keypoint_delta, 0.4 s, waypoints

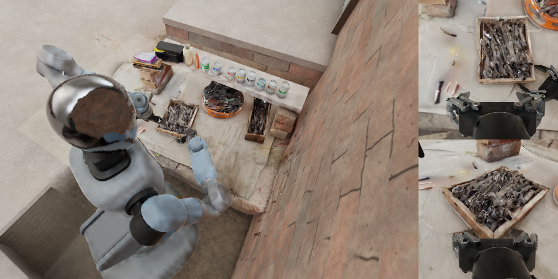R -157 1266 795, -33 67 66, 87 -6 50, 89. L -300 1121 774, 9 96 26, 95 0 -32, 104. Camera 1273, 0 86 51, 100 0 0

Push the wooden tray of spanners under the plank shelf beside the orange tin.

R473501508501496503495500497 L500500500
